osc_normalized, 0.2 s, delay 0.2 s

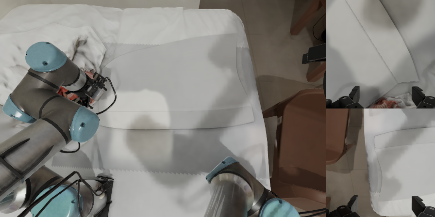R 372 -362 431, 49 1 -87, 0 100 1, 88. L 387 300 146, 15 -1 -99, -86 50 -14, 87. Camera 81 1 757, 41 4 -91, 6 -100 -2

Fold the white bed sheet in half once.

[0.000, 0.000, 0.000, 0.000, 0.000, 0.000, -1.00, -0.086, 0.003, -0.138, -0.004, 0.051, 0.165, -0.99]
